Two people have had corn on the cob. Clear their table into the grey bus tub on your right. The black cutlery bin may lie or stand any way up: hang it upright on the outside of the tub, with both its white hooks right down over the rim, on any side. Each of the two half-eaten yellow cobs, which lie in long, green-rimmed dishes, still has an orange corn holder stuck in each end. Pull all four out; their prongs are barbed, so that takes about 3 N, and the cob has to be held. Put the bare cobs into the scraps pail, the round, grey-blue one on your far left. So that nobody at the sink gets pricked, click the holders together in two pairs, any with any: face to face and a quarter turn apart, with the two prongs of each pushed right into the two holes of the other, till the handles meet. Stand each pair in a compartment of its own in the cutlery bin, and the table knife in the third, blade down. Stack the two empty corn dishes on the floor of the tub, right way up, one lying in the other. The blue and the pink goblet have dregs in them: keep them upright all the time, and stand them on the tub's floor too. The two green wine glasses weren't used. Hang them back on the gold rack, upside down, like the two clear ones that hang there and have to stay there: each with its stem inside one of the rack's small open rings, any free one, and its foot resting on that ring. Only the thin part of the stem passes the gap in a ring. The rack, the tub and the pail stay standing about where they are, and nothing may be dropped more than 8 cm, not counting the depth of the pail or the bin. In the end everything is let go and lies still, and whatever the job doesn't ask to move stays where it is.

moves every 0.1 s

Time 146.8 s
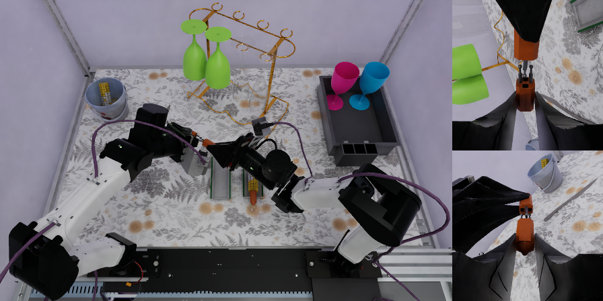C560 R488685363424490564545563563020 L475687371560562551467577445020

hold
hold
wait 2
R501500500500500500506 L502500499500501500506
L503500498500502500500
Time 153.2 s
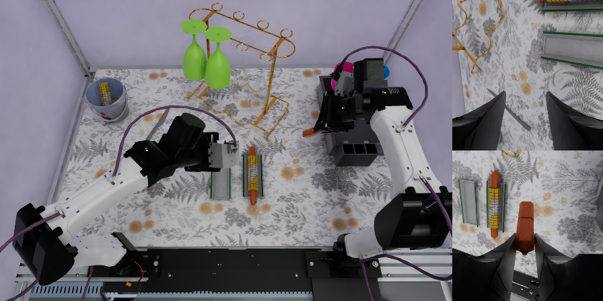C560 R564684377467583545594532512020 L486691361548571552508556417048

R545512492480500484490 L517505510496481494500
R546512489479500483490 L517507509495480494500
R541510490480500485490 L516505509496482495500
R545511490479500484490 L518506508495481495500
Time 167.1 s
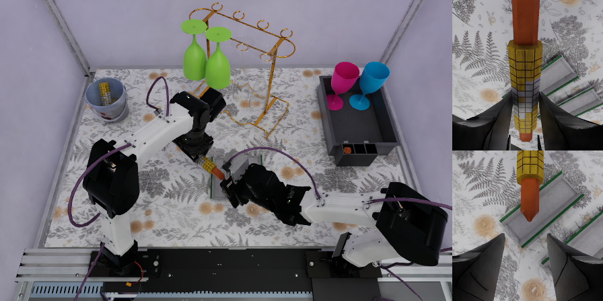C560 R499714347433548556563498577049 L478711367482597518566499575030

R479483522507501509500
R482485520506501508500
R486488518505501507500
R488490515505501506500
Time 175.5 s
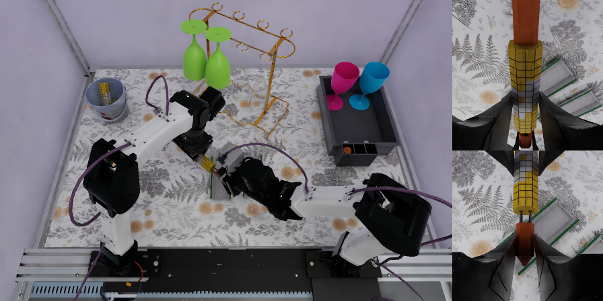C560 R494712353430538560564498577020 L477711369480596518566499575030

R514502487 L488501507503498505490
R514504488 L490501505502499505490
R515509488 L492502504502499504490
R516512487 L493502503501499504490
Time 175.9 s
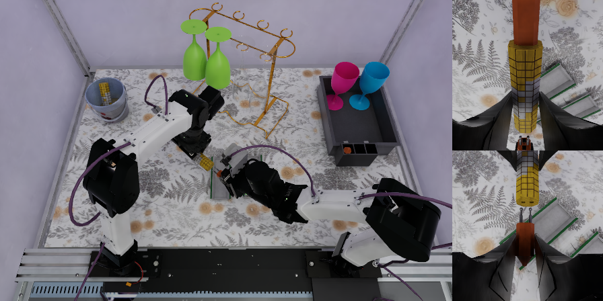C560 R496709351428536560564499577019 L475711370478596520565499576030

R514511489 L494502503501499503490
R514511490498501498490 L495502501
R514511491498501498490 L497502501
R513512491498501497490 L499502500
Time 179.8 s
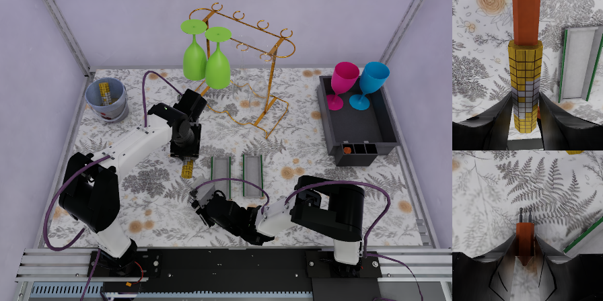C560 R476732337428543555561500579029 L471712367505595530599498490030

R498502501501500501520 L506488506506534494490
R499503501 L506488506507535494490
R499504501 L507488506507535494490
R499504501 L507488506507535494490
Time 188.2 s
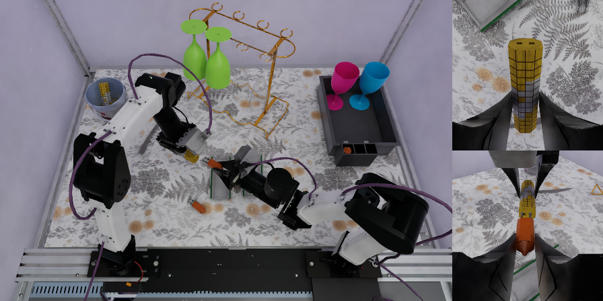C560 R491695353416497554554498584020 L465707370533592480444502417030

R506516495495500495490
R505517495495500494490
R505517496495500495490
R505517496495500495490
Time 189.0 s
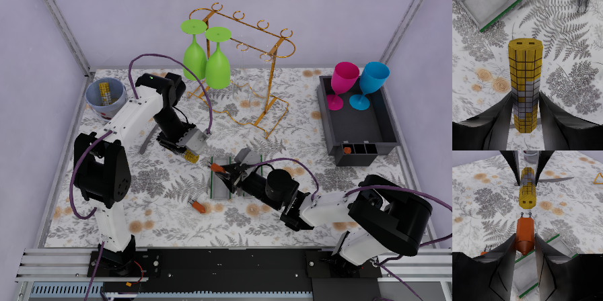C560 R493699352416503554554498584020 L465708370533592479444501417030

hold
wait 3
R503499497 L495495500
R507499495 L491491501500498500490
R517496492499500502490 L483483505502494497490
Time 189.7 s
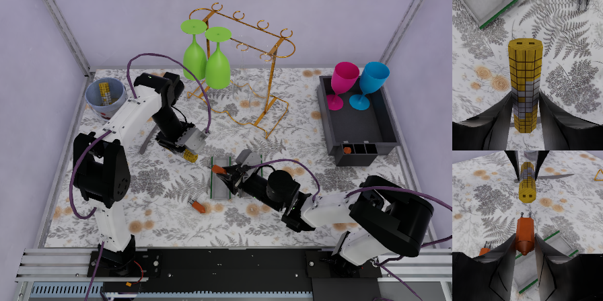C560 R495701351416504554554498584020 L464708370533592480446501416030

R525492492497500504490 L478476509504490494490
R532486500493501509490 L477471514507485491490
R536483510489502513490 L481466516509482487490
R525490511489501510490 L493468511509487488490
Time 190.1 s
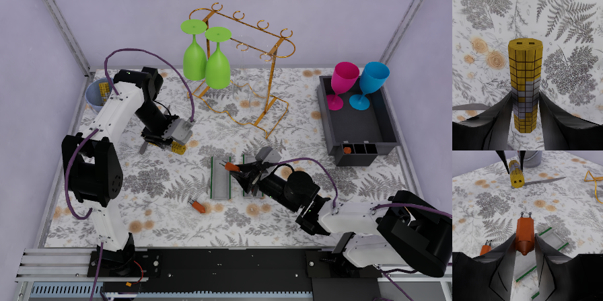C560 R505695352418498558557507582020 L453705375539591488459505409030

R523492511486499511490 L498467512510486487490
R522492510484498512490 L498470514510485486490
R521494509486498510490 L499474513509486487490
R525490512485499513490 L494474516510484487490
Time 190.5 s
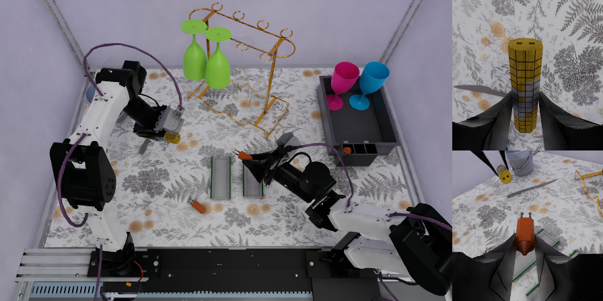C560 R512691357421496561559521578020 L450700378546589499471514405030

R524489510483497514490 L494474516510483486490
R520494509485497511490 L498477512508486487490
R523489511484498513490 L496476515509484486490
R522485511484496515490 L495475517510483486490
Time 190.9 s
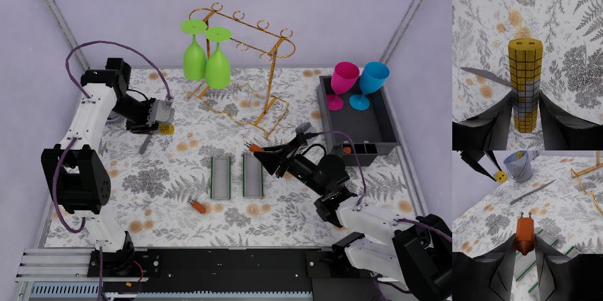C560 R520688361422494563556537574020 L446697382552585511488520403030

R518485510486496513490 L498477514509485487490
R522480514486498515490 L495474517511483486490
R521475514487497516490 L494472520512482485490
R519475513489497515490 L490471523514479483490
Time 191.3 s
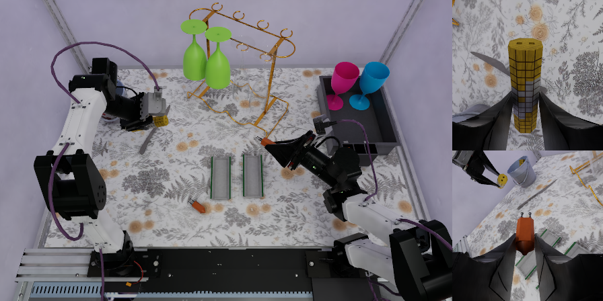C560 R530684366424493565550557565020 L440695386556579527510526404030

R517478513491498512490 L487469527515477483490
R505485506494497508490 L487469528516477482490
R500490504497496504490 L489467530516477482490
R499492504499498502490 L489467531517478482490
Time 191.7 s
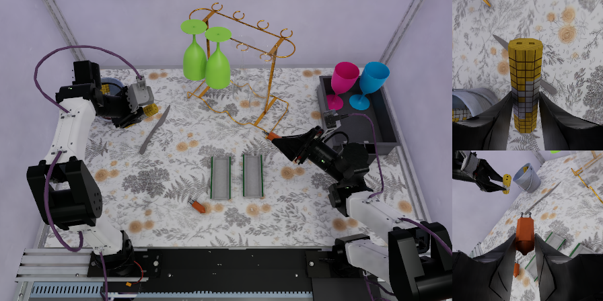C560 R532682367424492565545565561020 L433692392555569547537531412030

R500492506 L487465532517478483490
R501492507 L486465532518478484490
R501492507 L485464532518477484490
R501494506 L484463532519477484490
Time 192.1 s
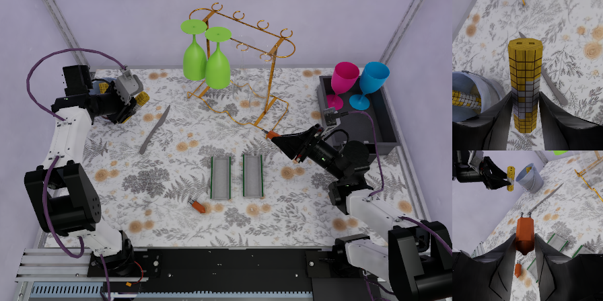C560 R532680367423491564544565562020 L428691399550558564560531426030

R501498504 L482462532519476485490
R501501502 L479462533520475487490
L477461533520474487490
L475461532521474488490
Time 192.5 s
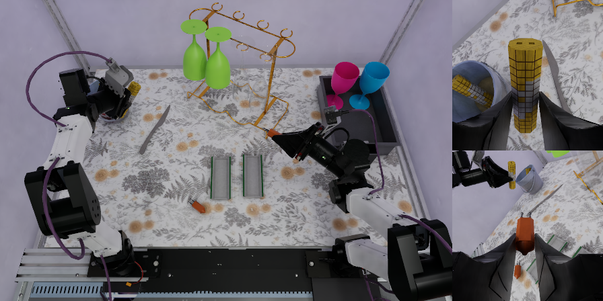C560 R532679368424491564544565562020 L423690405541549577577527442030

L474459532521474488490
L473460532521473488490
L472461532521473488490
L472466532520473488490
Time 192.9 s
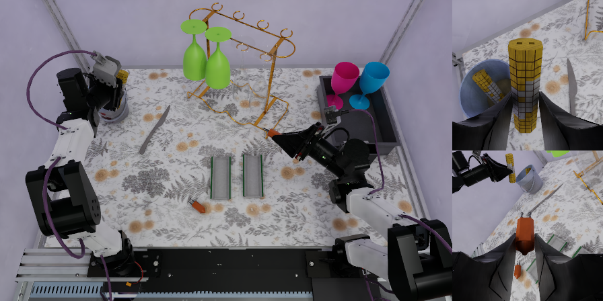C560 R532679368424491564544565562020 L415685413522535591592523469030

L471471531519473487490
L472476531518473487490
L473477529518473487490
L473475529519472487490
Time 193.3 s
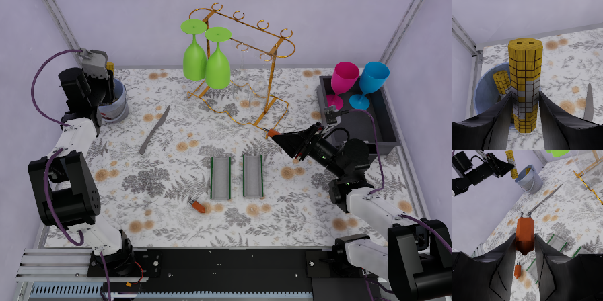C560 R532679368424491564544565562020 L406686420500527596599514496030

L475474528519473488490
L479477525519476489490
L481479523519479491490
L487485518519485494490
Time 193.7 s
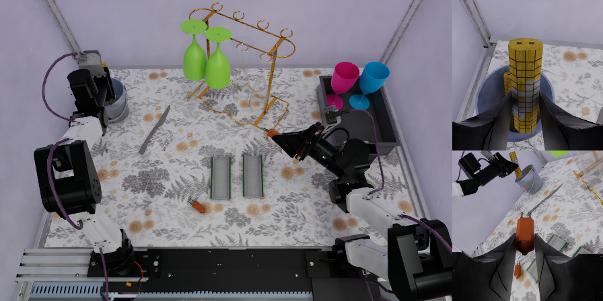C560 R532679368424491564544565562020 L400691425482524595598505517030

L492493514518490497490
L498501510516494499490
L502509507513497500490
L504504507513498501490
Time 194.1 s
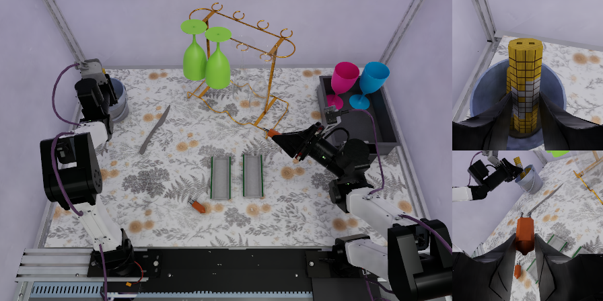C560 R532679368424491564544565562020 L398701426476522595597502524030

L504496507513499501490
L503485508514499501490
L503478508514499501490
L504477507513499501517
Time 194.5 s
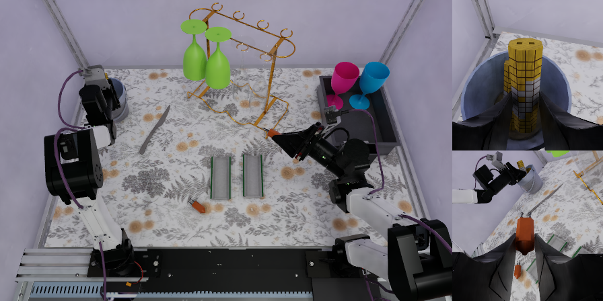C560 R532679368424491564544565562020 L398705426476520595597502524030

L504478505511499501517
L504478505511500501515
L505481504509500500500
L505483504508500500500
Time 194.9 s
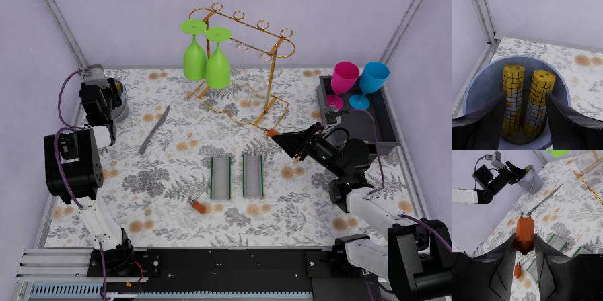C560 R532679368424491564544565562020 L398703427476517596597502524046

L505485503508500500500
L504485503507500500500
L503488502506500500500
L500490502504499500500
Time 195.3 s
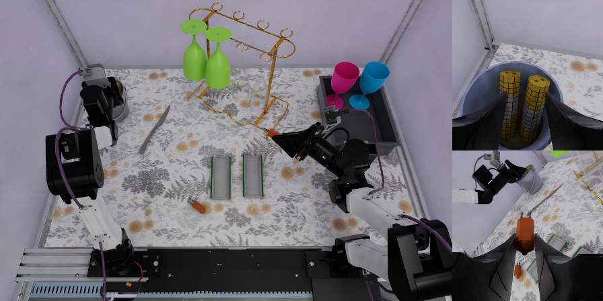C560 R532679368424491564544565562020 L399701428476512596597501524046

L499489500
L499488499
L502479493
L503468487
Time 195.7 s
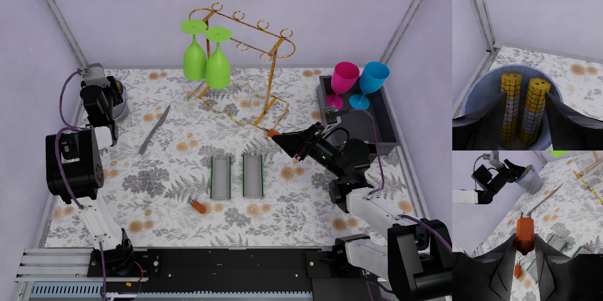C560 R532679368424491564544565562020 L399699427475511596597500525046

L507464474
L509466462
L510477459
L512490458496500499500
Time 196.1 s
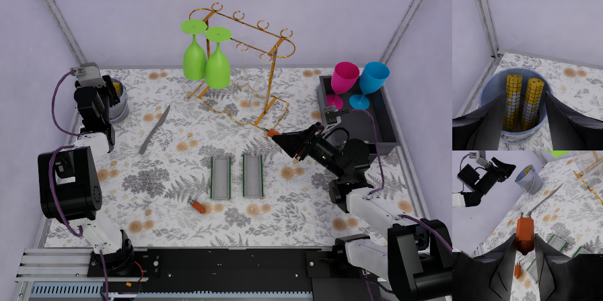C560 R532679368424491564544565562020 L402688418475506597597500525046

L514499458493499498500
L516504456492499497500
L521507458489497495500
L524511460487496493500
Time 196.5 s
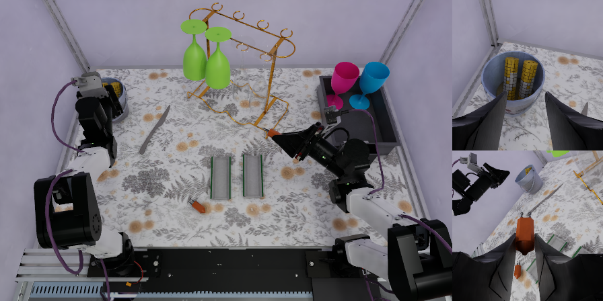C560 R532679368424491564544565562020 L408686406475510596597498526046

L525517463485495492500
L526526463482493490500
L525531462479491490500
L524532461479491490500
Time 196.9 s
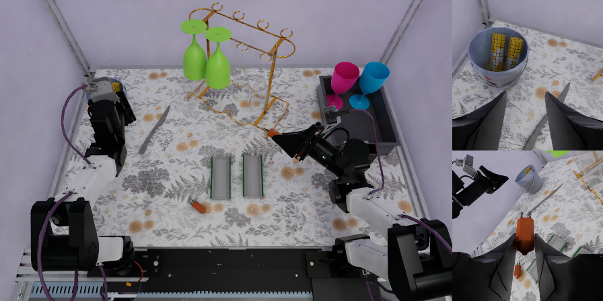C560 R532679368424491564544565562020 L419688398474522594595492529046

L523531459478490490500
L521528458479489490500
L521526459479489490500
L522522460480489490500
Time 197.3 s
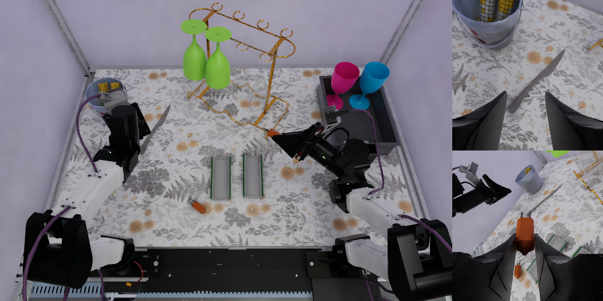C560 R532679368424491564544565562020 L429697388472541587593488536046

L522516461481489490500
L521512461483489491500
L521512459483488491500
L520513458482488491500
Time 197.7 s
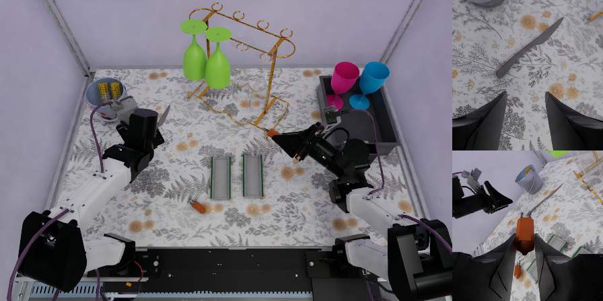C560 R532679368424491564544565562020 L440701379473556578589484543046

L519512459482488492500
L519514458482488492500
L519517457481488493500
L519519457480488494500
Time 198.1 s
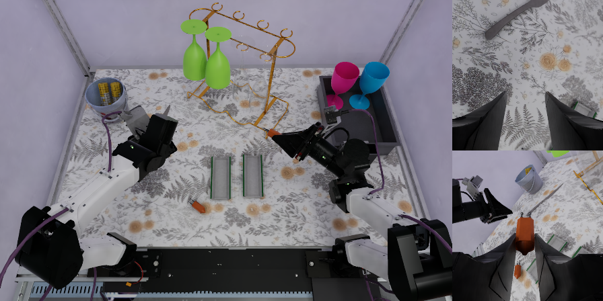C560 R532679368424491564544565562020 L450705370475569568584480551046

L518518457480488494500
L519516458480488494500
L519515457480489493500
L521515456480490493500
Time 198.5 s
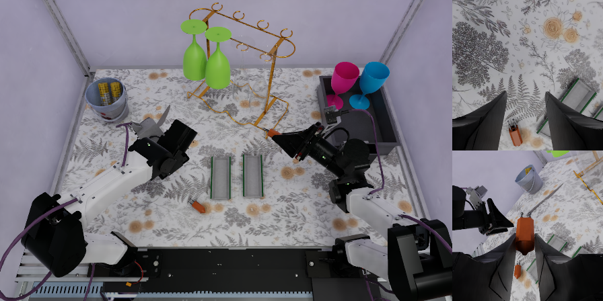C560 R532679368424491564544565562020 L460710361477580556578480560046

L522515456480490492500
L522514456480490493500
L522514456479490493500
L523514456479491493500
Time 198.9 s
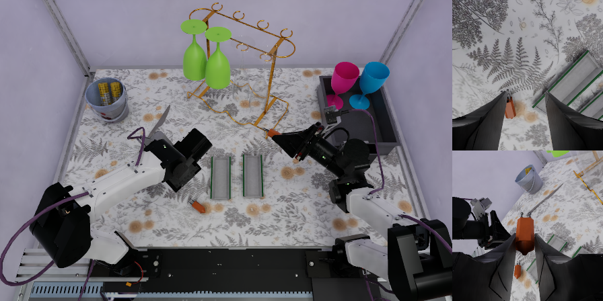C560 R532679368424491564544565562020 L470715351483589543571481567046

L521513458480491493500
L512507467484493496500
L506509473487494498500
L502511477488495500500
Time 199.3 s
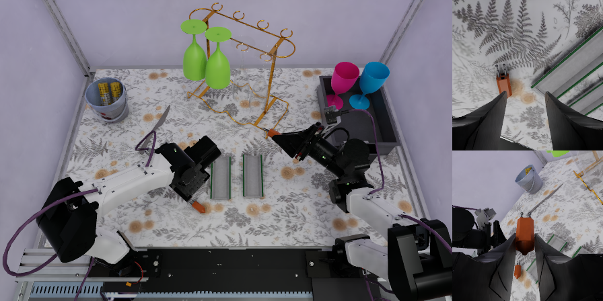C560 R532679368424491564544565562020 L477718345490594533566481573046

L501515478489496501500
L499518478489497502500
L496517480490498503500
L494513483491498503500
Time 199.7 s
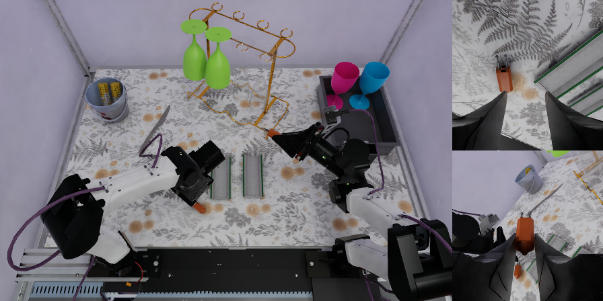C560 R532679368424491564544565562020 L480722342491595528563483576046

L493512486492499504500
L491512487493499504500
L489514487493500505500
L489515486494500505500
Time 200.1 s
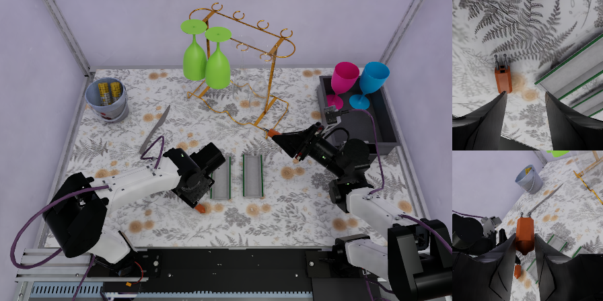C560 R532679368424491564544565562020 L480724342492596527562483576046

L489514487494500505500
L490511488494500505500
L490507489494500506500
L489505489494500506500
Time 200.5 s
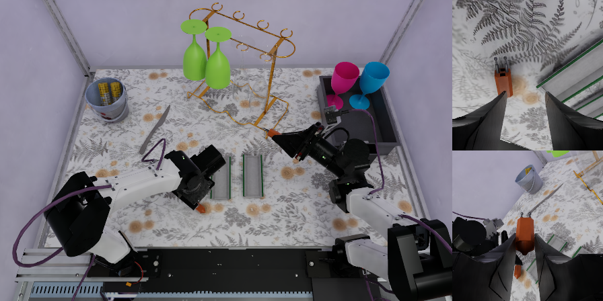C560 R532679368424491564544565562020 L481726341492596527562483577046

L488504488494501506500
L488504488494501506500
L488503489494501506500
L489503489494501505500
L490503490495501505500
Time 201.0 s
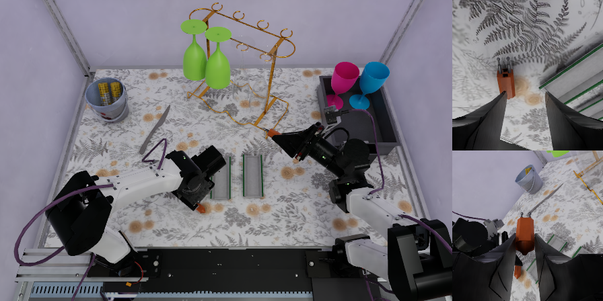C560 R532679368424491564544565562020 L480727340491596525562485577046

L492501492496500504500
L494501495497500503500
L496500497
hold
